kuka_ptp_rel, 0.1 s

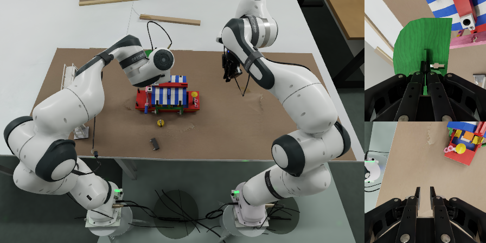R joints 26 -7 -10 -98 6 81 -93, 437 -220 346, -17 8 -98, 92 36 -13, 20. L joints -46 -10 6 -118 44 126 60, 544 112 319, 64 18 -75, -70 54 -47, 4. Camera -189 -7 1126, 46 -1 -89, 0 -100 2

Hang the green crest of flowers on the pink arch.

R: PTP_REL {A1 0.19, A2 1.26, A3 0.33, A4 1.79, A5 1.38, A6 -1.22, A7 3.58}
R: GRIP(24.7)
L: PTP_REL {A1 -0.23, A2 -2.04, A3 -0.71, A4 -2.65, A5 1.94, A6 1.72, A7 -0.40}
L: GRIP(0.0)
